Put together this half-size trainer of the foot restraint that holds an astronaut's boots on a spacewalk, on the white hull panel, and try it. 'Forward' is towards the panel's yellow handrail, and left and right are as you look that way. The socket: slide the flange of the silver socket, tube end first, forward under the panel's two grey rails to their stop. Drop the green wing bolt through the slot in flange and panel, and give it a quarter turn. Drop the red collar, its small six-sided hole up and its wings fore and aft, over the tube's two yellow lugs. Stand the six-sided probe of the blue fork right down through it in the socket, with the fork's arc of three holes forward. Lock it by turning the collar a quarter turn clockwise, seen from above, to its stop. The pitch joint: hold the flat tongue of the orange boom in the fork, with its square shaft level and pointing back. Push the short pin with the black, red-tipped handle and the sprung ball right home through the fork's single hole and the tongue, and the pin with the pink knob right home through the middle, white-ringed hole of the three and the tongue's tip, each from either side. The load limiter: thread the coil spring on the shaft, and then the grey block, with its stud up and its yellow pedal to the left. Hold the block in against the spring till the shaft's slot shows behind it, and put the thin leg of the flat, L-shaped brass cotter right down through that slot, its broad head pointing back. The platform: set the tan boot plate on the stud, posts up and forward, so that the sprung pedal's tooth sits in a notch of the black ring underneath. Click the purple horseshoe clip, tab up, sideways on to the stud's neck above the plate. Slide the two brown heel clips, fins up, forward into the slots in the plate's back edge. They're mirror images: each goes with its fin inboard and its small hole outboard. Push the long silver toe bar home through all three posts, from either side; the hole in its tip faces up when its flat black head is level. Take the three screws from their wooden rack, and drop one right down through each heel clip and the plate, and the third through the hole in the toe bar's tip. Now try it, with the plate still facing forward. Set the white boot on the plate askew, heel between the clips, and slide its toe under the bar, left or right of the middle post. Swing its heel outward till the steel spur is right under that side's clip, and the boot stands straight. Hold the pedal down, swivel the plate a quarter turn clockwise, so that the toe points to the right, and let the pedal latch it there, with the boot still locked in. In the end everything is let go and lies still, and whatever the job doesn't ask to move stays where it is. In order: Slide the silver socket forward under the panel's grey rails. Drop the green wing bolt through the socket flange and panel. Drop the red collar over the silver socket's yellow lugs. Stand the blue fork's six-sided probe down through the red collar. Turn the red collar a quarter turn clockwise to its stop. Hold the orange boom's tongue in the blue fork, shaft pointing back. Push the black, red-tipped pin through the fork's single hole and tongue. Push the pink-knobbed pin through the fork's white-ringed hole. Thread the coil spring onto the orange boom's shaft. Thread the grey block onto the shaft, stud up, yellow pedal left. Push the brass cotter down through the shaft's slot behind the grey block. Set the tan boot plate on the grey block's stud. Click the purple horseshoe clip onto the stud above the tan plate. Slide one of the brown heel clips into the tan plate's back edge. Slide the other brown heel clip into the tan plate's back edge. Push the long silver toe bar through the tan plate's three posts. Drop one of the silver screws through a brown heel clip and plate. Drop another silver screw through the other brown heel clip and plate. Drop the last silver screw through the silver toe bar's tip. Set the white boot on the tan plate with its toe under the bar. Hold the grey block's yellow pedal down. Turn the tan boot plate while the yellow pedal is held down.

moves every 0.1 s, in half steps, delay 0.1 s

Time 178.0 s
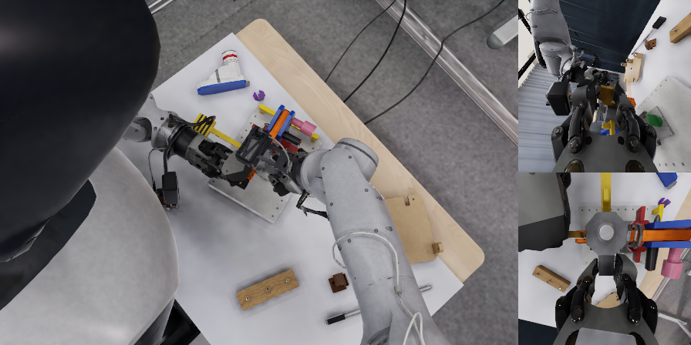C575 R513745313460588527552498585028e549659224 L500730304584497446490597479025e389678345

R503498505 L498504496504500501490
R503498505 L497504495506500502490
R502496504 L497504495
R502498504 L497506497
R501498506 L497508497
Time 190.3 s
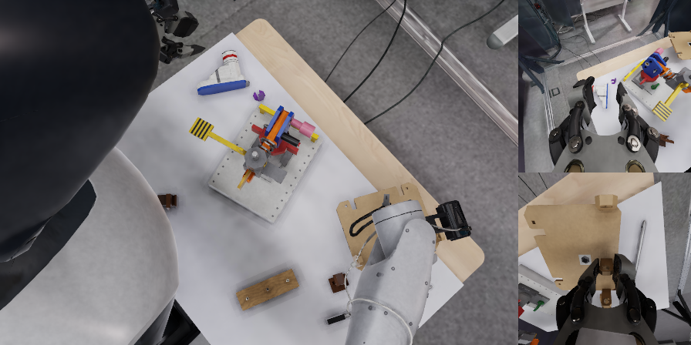C575 R575751277524597508534499406024e533678201 L478718372585547523526500403036e364636360

R450414542500450497490
R452416541500448497490
R449420544501444496490
R446424544501444496490
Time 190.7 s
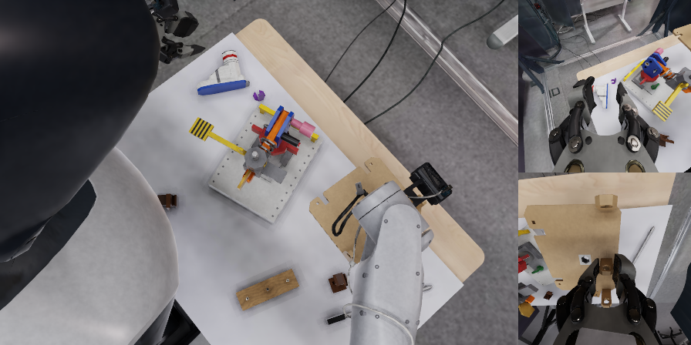C575 R565737285521597515563499422024e537674199 L478718372585547523526500403036e364636360

R442430546500444497490
R443432549500442497490
R437436552500440497490e536462532
R434438552501438498490e537458537
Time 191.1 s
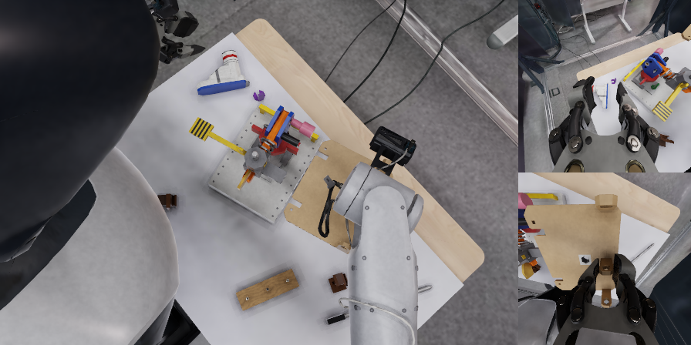C575 R552724294514597521589498455024e542669202 L478718372585547523526500403036e364636360

R440442552501436496490
R436446554501438496490
R426454556500436497490
R426458556501434498490e521464563
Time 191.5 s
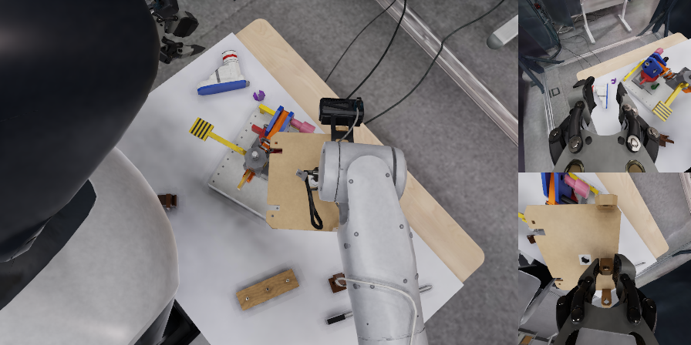C575 R537713305502597525600496506024e547663213 L478718372585547523526500403036e364636360

R429464556500434497490e520460568
R433470557501434496490
R427480559500432497490
R423490556498432499490
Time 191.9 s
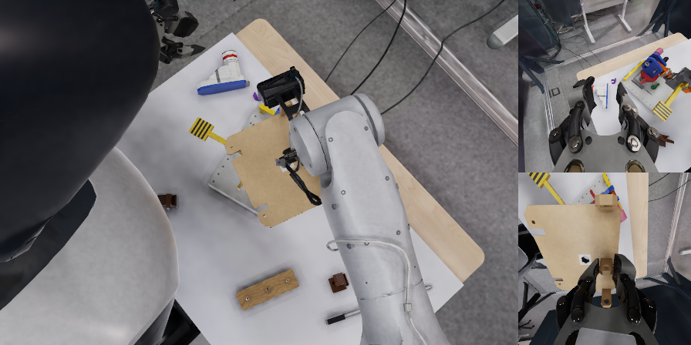C575 R524708315493597524588495547024e549657225 L478718372585547523526500403036e364636360

R428508555498436499490e493466579
R433522551498440499490e491462575
R457540534500458497490
R470550525500474497490
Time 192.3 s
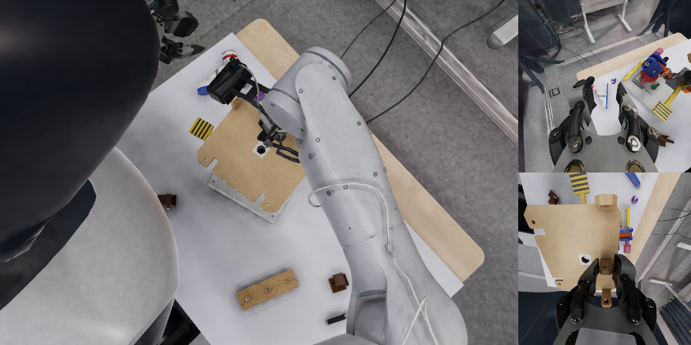C575 R510711325484597517559495581024e547653239 L478718372585547523526500403036e364636360

R482542509498488499490e496488520
R489524504e506476512
R503506503
hold
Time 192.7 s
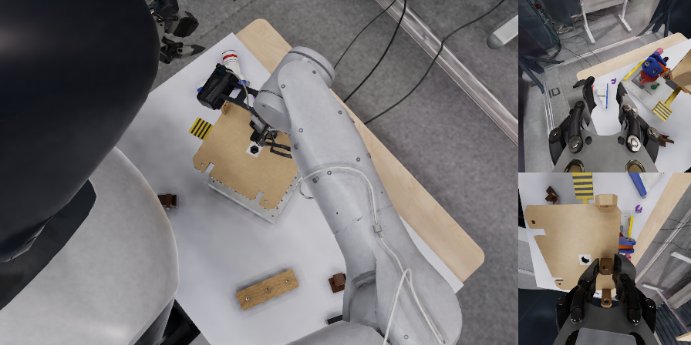C575 R507718327483597515552495585024e546651243 L478718372585547523526500403036e364636360

hold
hold
R499500502
R499502502
R498504499
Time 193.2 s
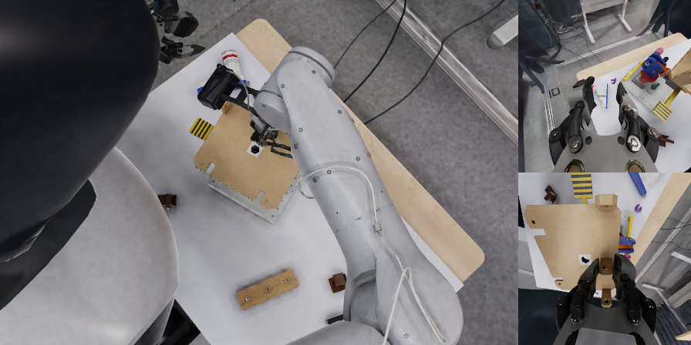C575 R507718327483597516552495585024e546651244 L478718372585547523526500403036e364636360

R498506499e507478503
R498504499e507478503
R506500499
hold
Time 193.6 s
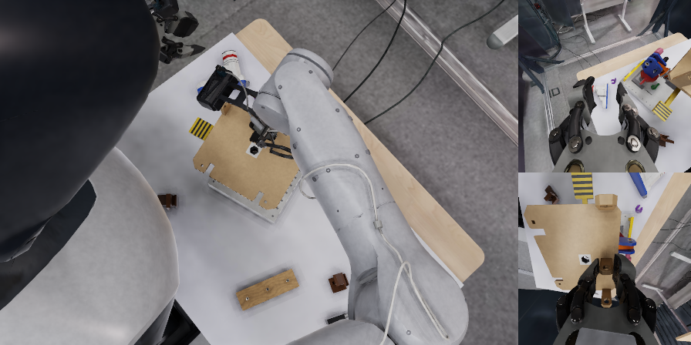C575 R507719327483597516552495585024e547648244 L478718372585547523526500403036e364636360

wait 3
R498502499
R498506499
R500508500
R500510500e504488501
R500510500e503486503
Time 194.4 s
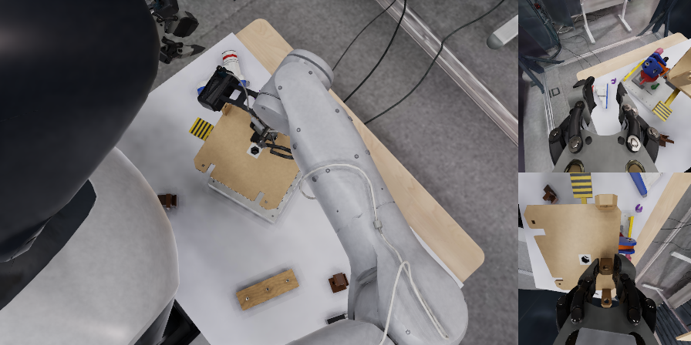C575 R507720327483597516552495585024e547648244 L478718372585547523526500403036e364636360

R503510500
R503510500
R503512500
R502512501
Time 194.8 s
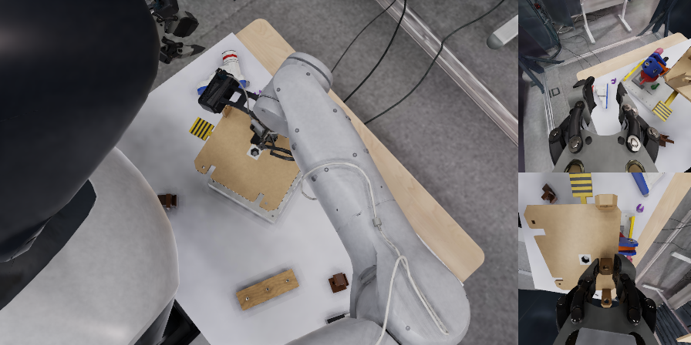C575 R507722327483597516552495585024e547647245 L478718372585547523526500403036e364636360

R500514500
R503514500
R500514500
R502514501
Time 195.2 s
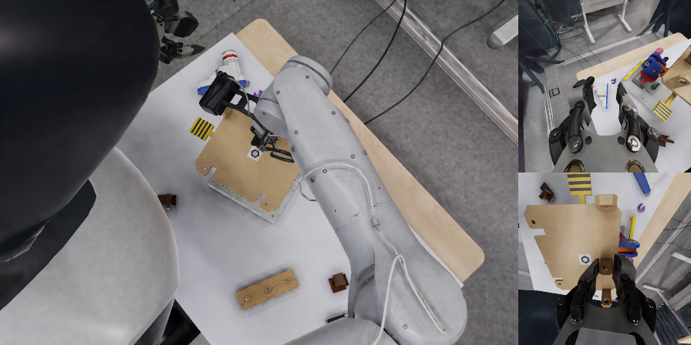C575 R508724327483597516552495585024e547648245 L478718372585547523526500403036e364636360

R500508500
R500506500
R503508500
R503510500
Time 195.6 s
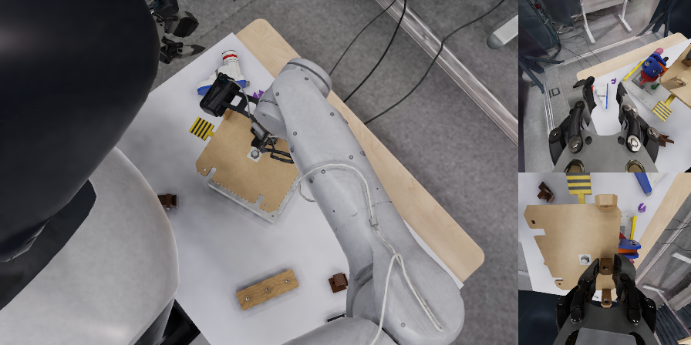C575 R507726327483597516552495585024e546649245 L478718372585547523526500403036e364636360

R502508501
R503506500
R500500500
hold
hold
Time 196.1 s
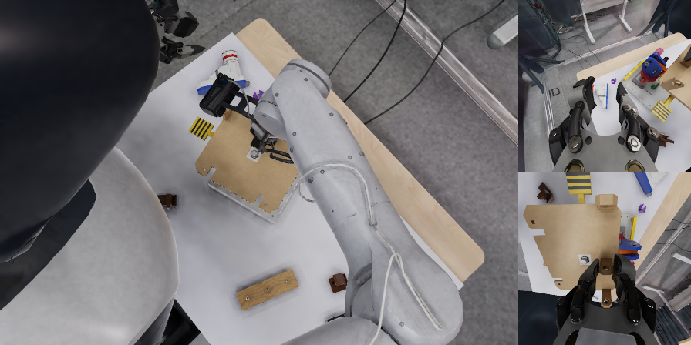C575 R507726327483597516552495585024e546649245 L478718372585547523526500403036e364636360

hold
R500500500500500500514
R500500500500500500512
R500500500500500500509
hold
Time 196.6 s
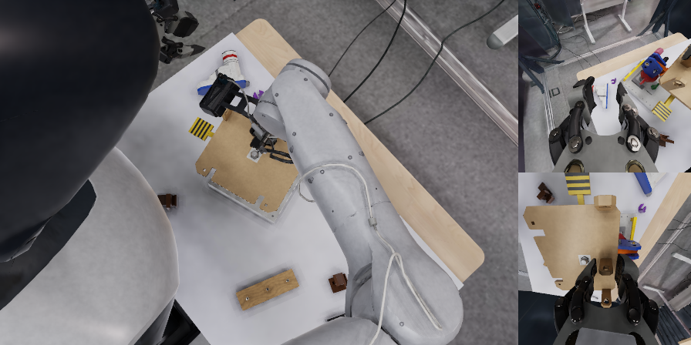C575 R507726327483597516552495585034e546649245 L478718372585547523526500403036e364636360

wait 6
R501494498 L508510499497496507491
R503488497 L515520497491494514491
R508470493 L540542491481490526485
R513454490502502501500 L558568493476486542490
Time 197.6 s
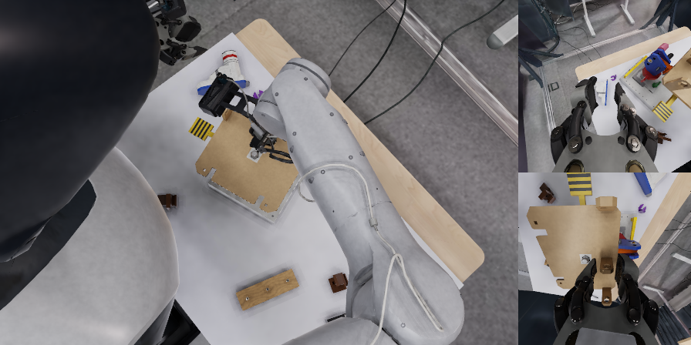C575 R507724326483597515552496585034e548648242 L479725371576560523531497405024e368643360

R530446478512518504500 L577576490471482549492
R545446464521532506500 L587580488468480552500
R562462442530548511500 L591582486467480553500
R572474430539558516500 L590584488466480555500e694562505
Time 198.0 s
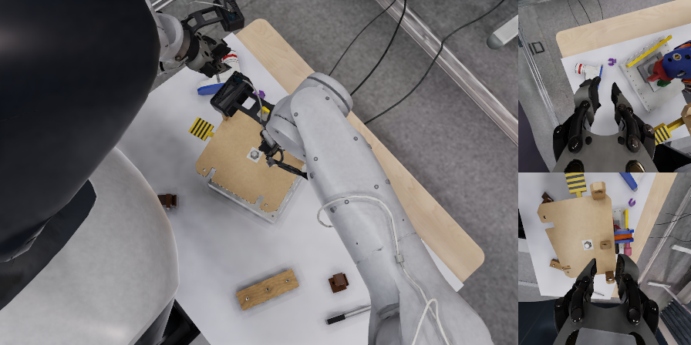C575 R513714322483594529565488575034e552646230 L490742369547587516545492411017e386661359

R578488416540562517500 L580582490471482549500e693532494
R578494414539564516500e473514308 L572578494476486542500
R577504411539566516500e453502323 L548568495486492527500
R576512410539566519500 L529556495494494513500
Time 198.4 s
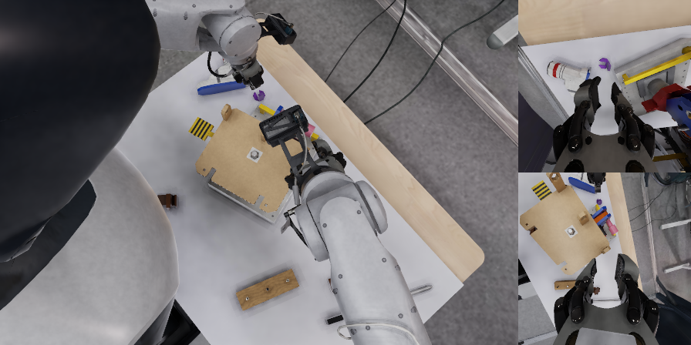C575 R531710307497575566594480526034e550648192 L505761367512599500558492419017e421669356

R575520407536564519500 L511538496496498505500
R577524408536564516500 L504522495
R569534414531560515500 L504508498
R558544418529554515500 L504502495
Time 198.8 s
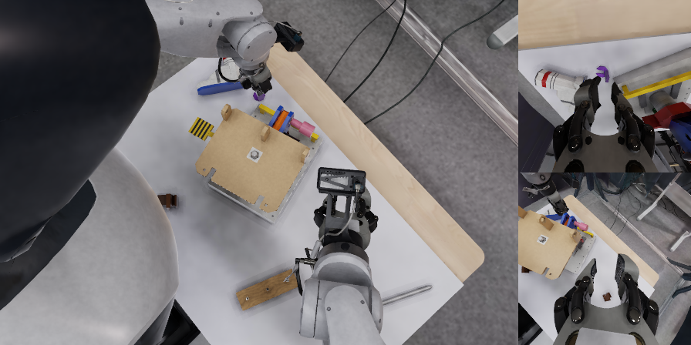C575 R545711294520556580598490482034e542644172 L506766367510599499559493419017e429670353

R538538443520536511500 L504500495
R520534462508520506500 L504498495
R510514485505510504500 L504498495
R503508493 L504498495
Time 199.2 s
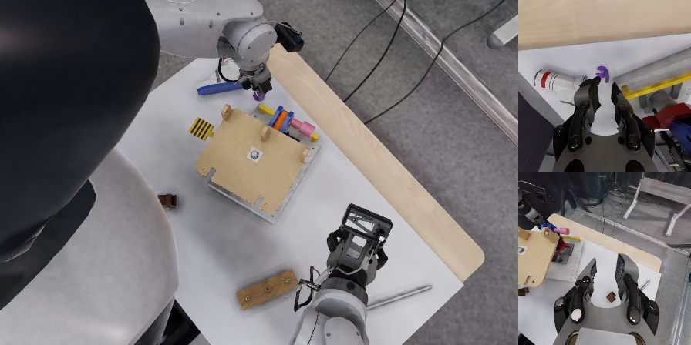C575 R552717284536547581591500459034e539643168 L506766367510599499559493419017e430670353

R500502497 L503500497
L503500497
L503500497
L503500497
L503500497
hold
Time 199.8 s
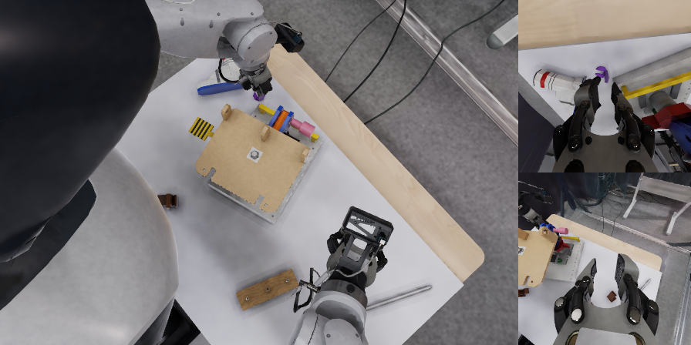C575 R553717284536547581591500459034e539643167 L506766367510599498559493419017e430670352

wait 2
L501506498502500501500
L503514500
L503530500503500503500
L503542503505498504500
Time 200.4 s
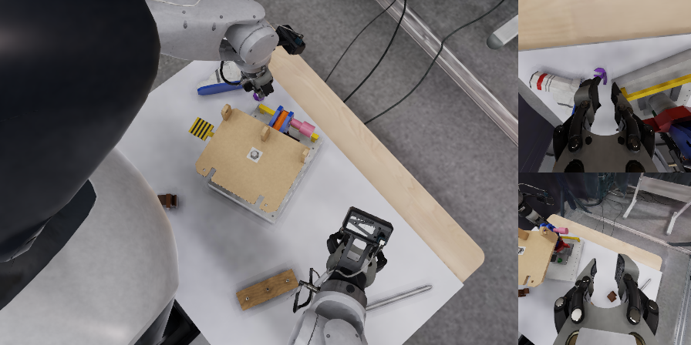C575 R552717284536547581591501459034e539643167 L507768366510599499559493419017e431671351

L500534500
L500522500503500503500
L500510503503500503483
L500504500502502501483
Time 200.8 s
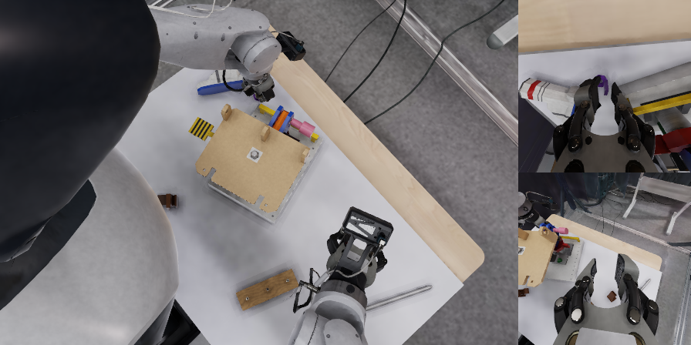C575 R553717283536547581591501459034e539643167 L508774366508600501560496420012e436672348

L499500502500502500493
hold
L497500503
L497500503
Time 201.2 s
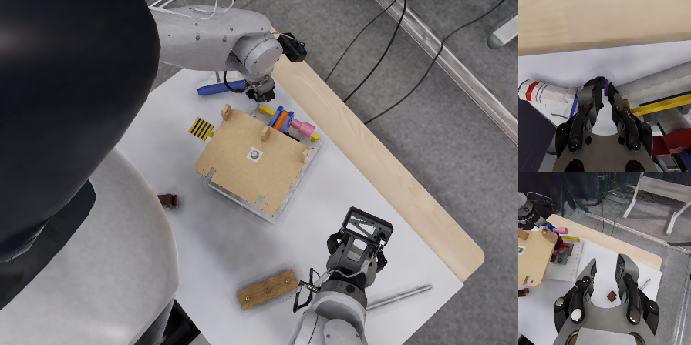C575 R553717283536547580591500459034e539643167 L508774366508600501559496419005e437672347

L497500503
L497500503
L497500503
L497500503
L497502503
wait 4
L500494500
L500488500
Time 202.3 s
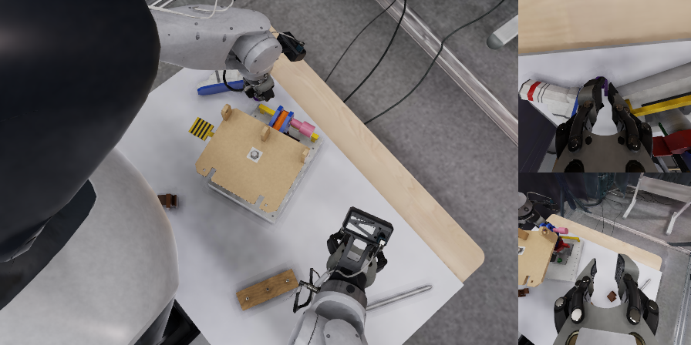C575 R553717283536547580591500459034e539643167 L508774367508600501559496419005e436671348

L499470502
L497454503
L500432497500504500496
L499416492501508498496
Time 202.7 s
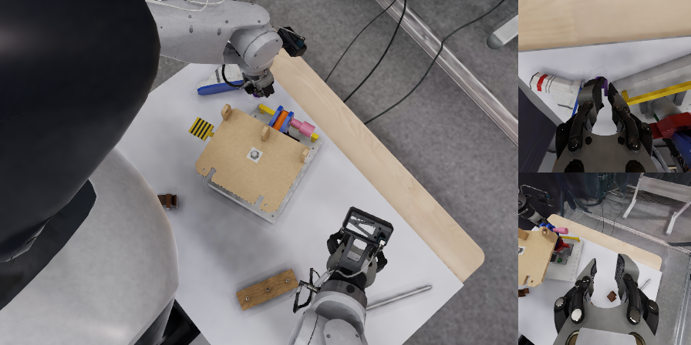C575 R553717283536547580591500459034e539643167 L507767366507600501559496419005e432670351

L500398474503518497496
L496390458504526498496
L497388443504534498496e474446551
L495390437503540497496e485438550
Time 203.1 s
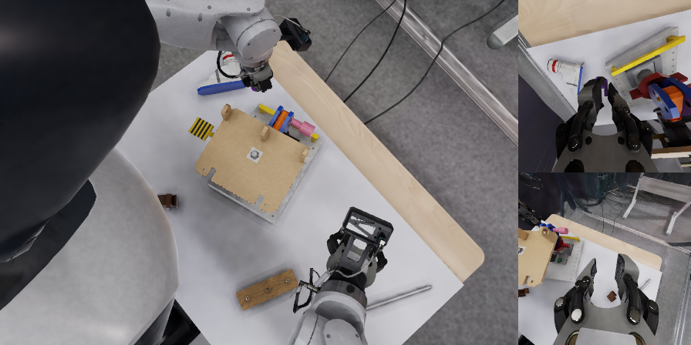C575 R553717283536547580591500459034e539643167 L506744358508600501544497410005e425663361

L490396430504544498496
L490402423504546498496
L489412412504550498496
L489418409505554497496e525432526
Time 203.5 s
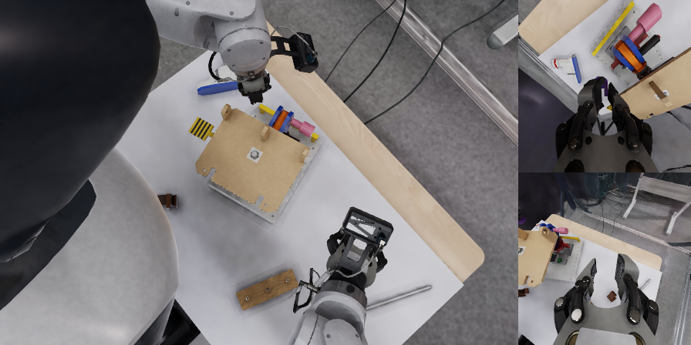C575 R553717283536547580591500459034e539643167 L504726344509600500517498401005e424654367

L488434397505558497496e538428523
L487446399507562498496
L486484393504562498496
L485512395504558498496e557472487
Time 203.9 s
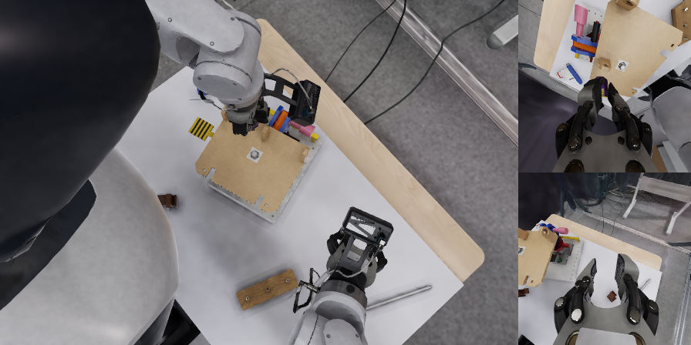C575 R553717283536547580591500459034e539643167 L502715324511599499475502403005e431644369

L486540422503542500496e553474486
L491552454504528501496
L494544482503512503496
L496526492
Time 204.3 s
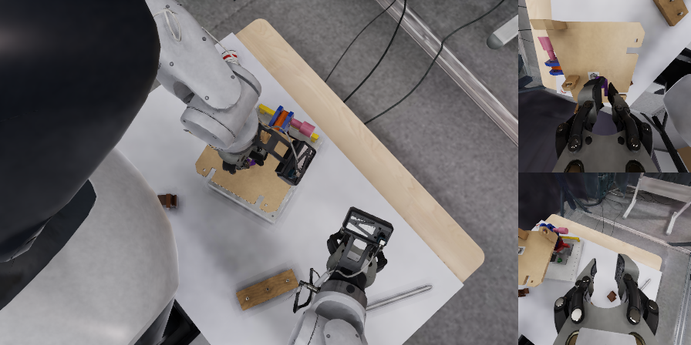C575 R553717283536547580591500459034e539643167 L500722310511599498450504413005e439642367

L500512497e507486501
L498504496e509484502
hold
hold
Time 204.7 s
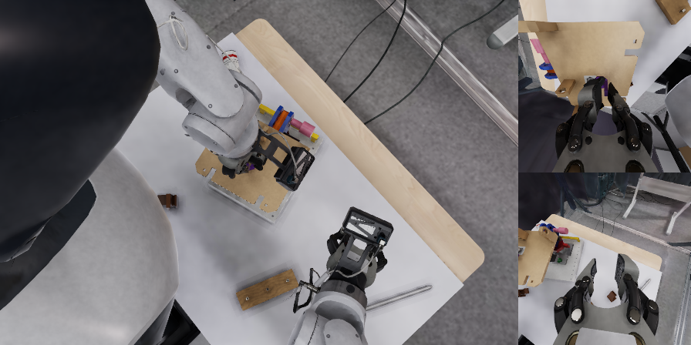C575 R553717283536547580591500459034e539643167 L500724310511599498449504414005e441641366

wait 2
L498504499500500497496
L498508499
L497510500
L499508502e508488499
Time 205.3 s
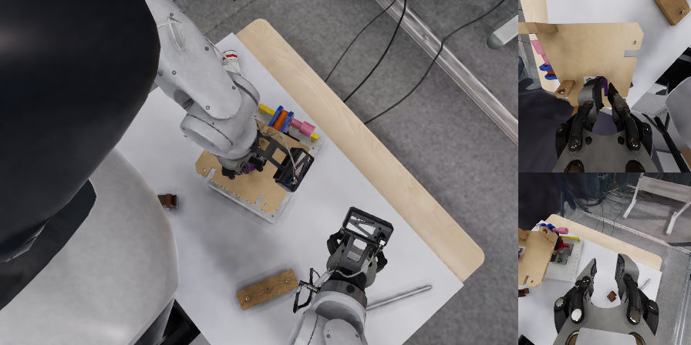C575 R553717283536547580591500459034e539643167 L500725309512599498449504414005e441641366

L499506502e510484500
L502504504
L500506503
L500506500
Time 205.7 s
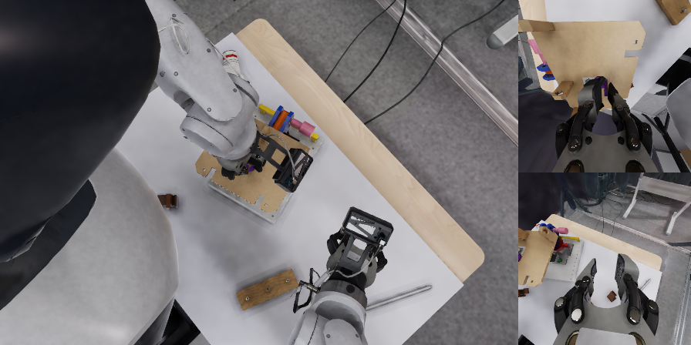C575 R553717283536547580591500459034e539643167 L500726309512599498450504414005e442639366

L500506500
L500500500
hold
L500498500
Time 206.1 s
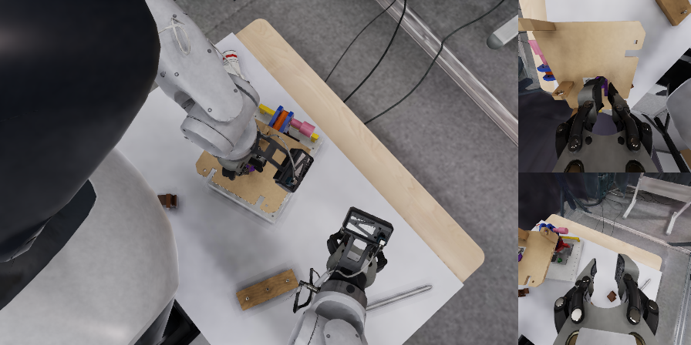C575 R553717283536547580591500459034e539643167 L500726309512599498450505414005e442639366

hold
L502500504
L504502508500498500496
L504506511
L506504512
L500500500
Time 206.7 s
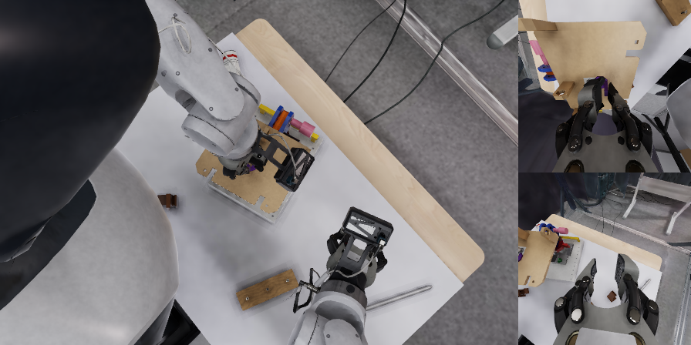C575 R553717283536547580591500459034e539643167 L500726310512599498449504414005e442639366

L500500500500500500496
hold
hold
hold
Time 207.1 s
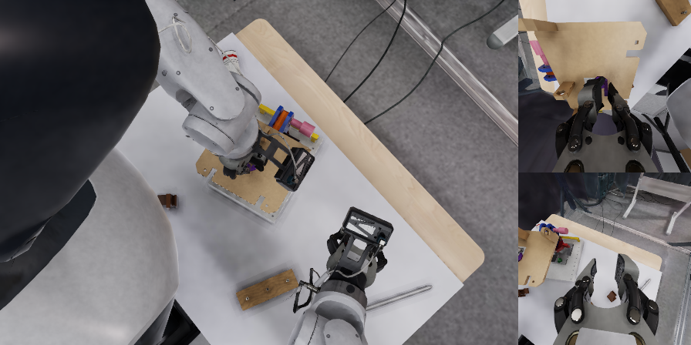C575 R553717283536547580591500459034e539643167 L500726310512599498450504414005e442639366

hold
hold
L498500499
hold
L498500499
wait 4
L500500503503500503496
L502504507506500505496
L507506511
L507506511
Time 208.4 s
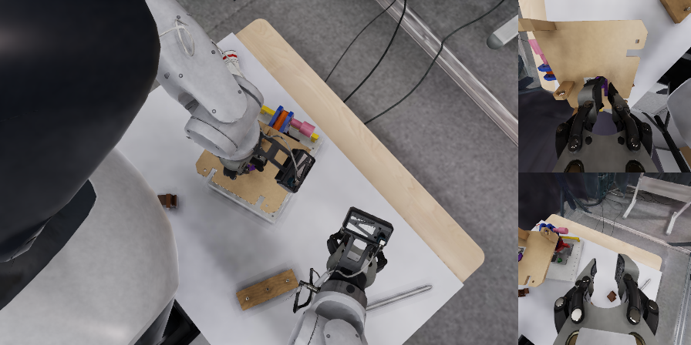C575 R553717283536547580591500459034e539643167 L500726310510599500449505414005e443639365

L500500500
L500500500500500500496
hold
hold
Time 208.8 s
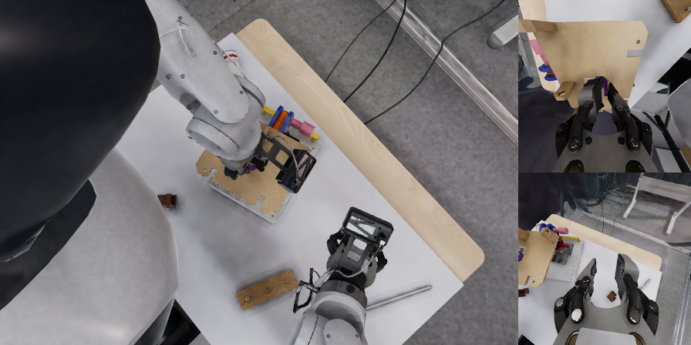C575 R553717283536547580591500459034e539643167 L501726310510600500449505414005e443639365

hold
hold
L500500503
L502500504
L503498505
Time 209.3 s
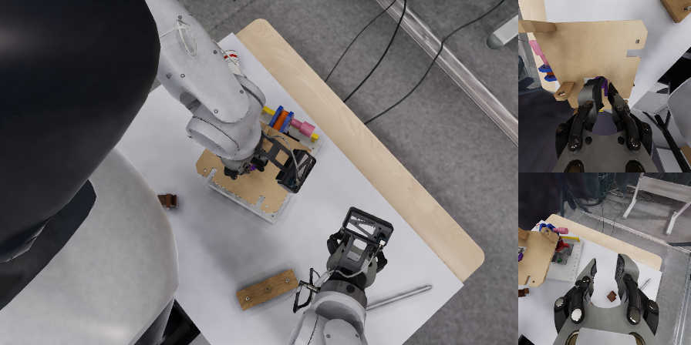C575 R553717283536547580591500459034e539643167 L501726310510600499448505414005e443639365

L505498509e506484502
L507498511e506480502
L507498513
L508498512
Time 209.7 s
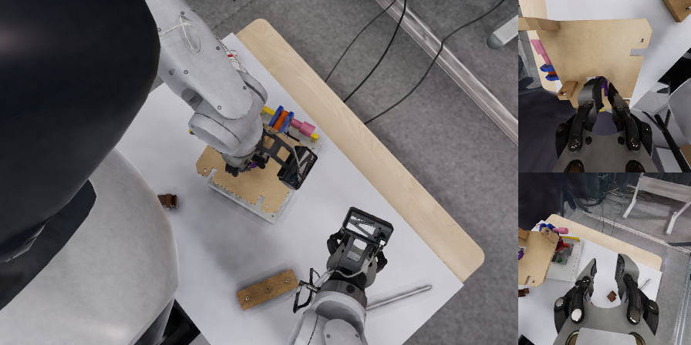C575 R553717283536547580591500459034e539643167 L501726311509600499449504414005e444637366

L507502511
L508504512
L509502515
L500500500500500500496
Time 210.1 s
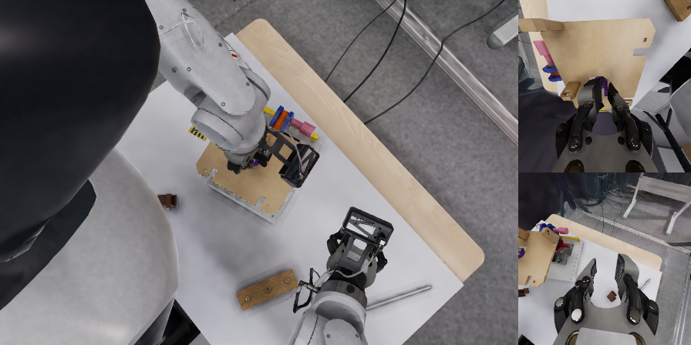C575 R553717283536547580591500459034e539643167 L502726312509600499448504415005e444636366

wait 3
L503500503
L502500504
L505500507
L505498509
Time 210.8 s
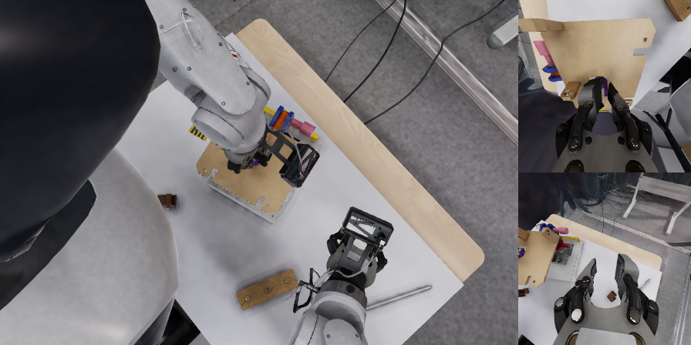C575 R553717283536547580591500459034e539643167 L502726312509600499447504415005e444636366

L507496511
L507494513
L509496515
L510496516
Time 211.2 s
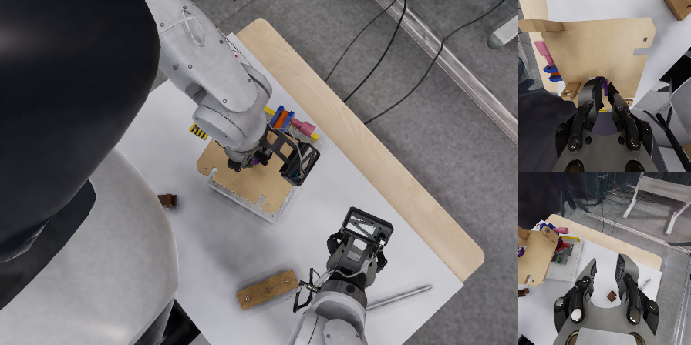C575 R553717283536547580591500459034e539643167 L502726313509600498447503415005e444636366

L508500512e504486501
L508502509e506488499
L508502512
L508500512
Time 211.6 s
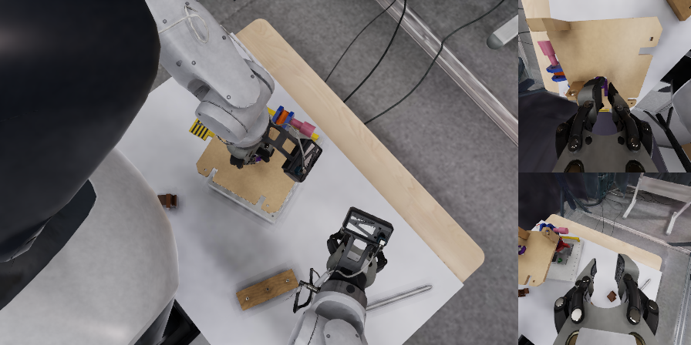C575 R553717283536547580591500459034e539643167 L503726314509600498447503415005e444634366

L509496515
L510494516
L510494516
L510494516
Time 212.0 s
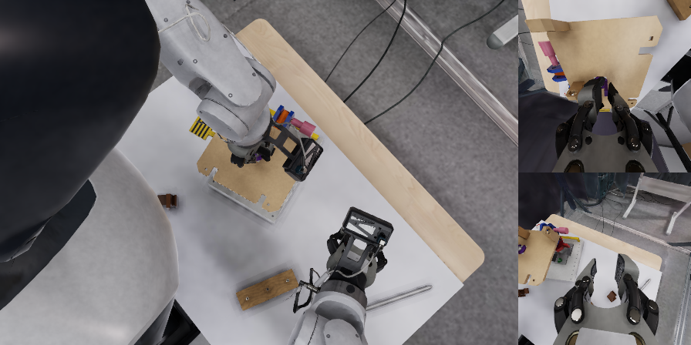C575 R553717283536547580591500459034e539643167 L503726315508600498447503415005e444634366

L509496515
L509496515
L508496512
L508494512
L500500500500500500496
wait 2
L503498503
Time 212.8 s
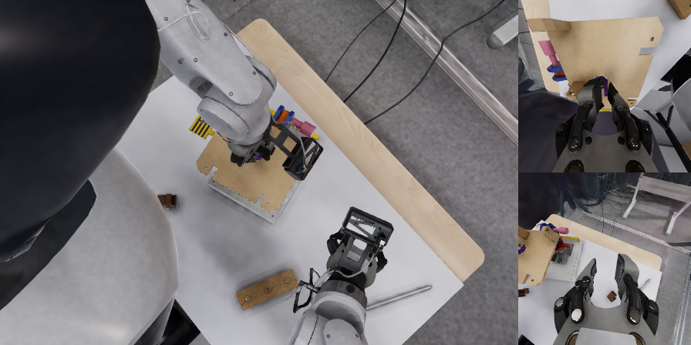C575 R553717283536547580591500459034e539643167 L503725315508600498447502415005e444634366

L503498503
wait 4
L500498500
L498500496
L498500496500500500514
L498500496500500500514
L498500496500500500510
